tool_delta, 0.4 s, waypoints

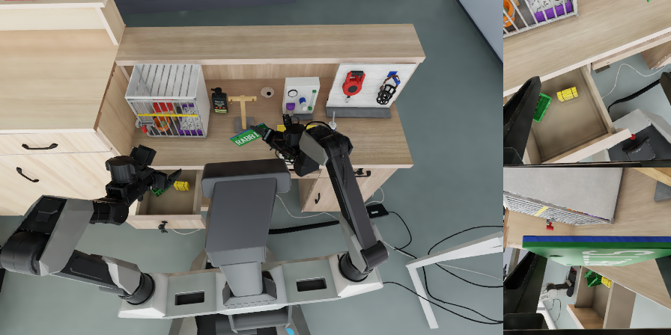R 9 850 587, -75 22 63, 42 89 19, 80. L -278 747 393, 30 55 78, 93 1 -36, 97. Camera 997, -1 89 46, 100 2 0

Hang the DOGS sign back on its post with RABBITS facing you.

R518479535511519545459 L502430453536507478501
